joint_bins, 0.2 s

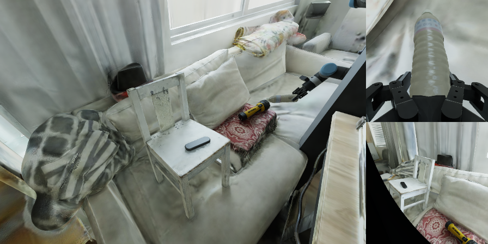R joints -274 21 65 -142 -65 -119, 213 -396 67, 46 48 -75, 38 -87 -32, 56. Camera 228 880 825, 48 -54 -69, -79 -61 -6

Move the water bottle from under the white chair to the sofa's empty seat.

128 129 127 128 128 128 50
